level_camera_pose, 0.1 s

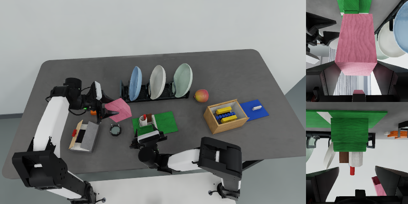R -41 768 355, -24 21 95, -97 0 -24, 73. L -166 646 400, 80 57 19, -24 1 97, 52. Camera 878, 0 83 55, 100 1 0
R490692339476521595403500476073 L458662350580557519476501597052

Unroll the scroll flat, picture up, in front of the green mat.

R490692340476523594403500475074 L458662350580557519476501597038
